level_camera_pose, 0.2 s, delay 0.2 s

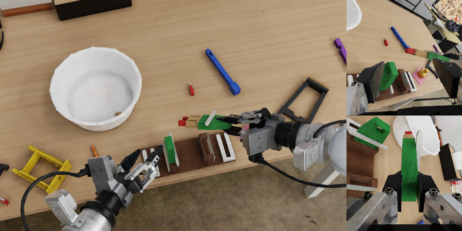R 104 850 411, -78 47 40, -8 -72 68, 16. L -50 818 332, 45 34 83, 74 -65 -14, 65. Camera 1010, 0 89 45, 100 0 0
R526713353422547540492428568016 L487705333545534583574435486065

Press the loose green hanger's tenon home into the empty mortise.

R525711358435567537448426543000 L487705333545534583574435486066
